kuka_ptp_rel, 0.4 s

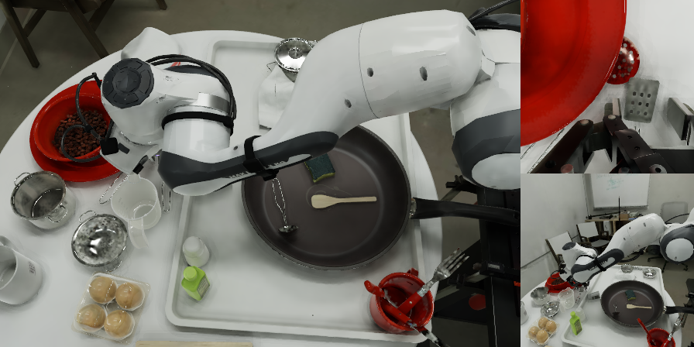R joints -6 85 4 -35 -21 126 -102, 812 -104 19, 12 -23 -97, -95 -31 -4, 49. Camera 557 303 785, 6 -45 -89, -99 -13 -1

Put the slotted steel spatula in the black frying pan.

PTP_REL {A1 -1.99, A2 2.85, A3 6.80, A4 3.93, A5 -7.59, A6 -1.90, A7 1.04}
GRIP(48.5)
